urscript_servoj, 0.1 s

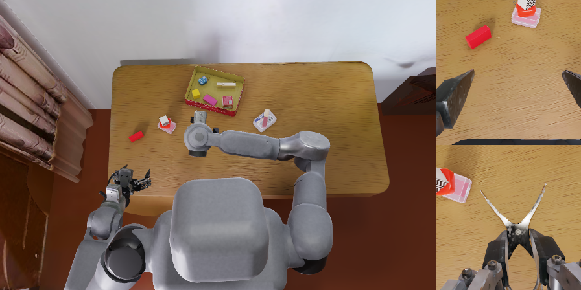R joints -4 74 -49 101 130 -4 87, 428 86 131, 32 11 -94, -7 -99 -14, 25. L joints 122 -55 -53 -135 -34 25 3, 306 303 153, 75 -16 -64, -21 -98 0, 88. Camera -11 1 1405, 31 0 -95, -2 -100 0
servoj([-0.0706, 1.2927, -0.8521, 1.7623, 2.2722, -0.0666, 1.5200]) # right
rq_move(183) # right
servoj([2.1257, -0.9644, -0.9229, -2.3617, -0.5867, 0.4365, 0.0574]) # left
rq_move(0) # left

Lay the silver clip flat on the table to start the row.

servoj([-0.0178, 1.4663, -1.0110, 1.5770, 2.2423, -0.0480, 1.5059]) # right
rq_move(243) # right
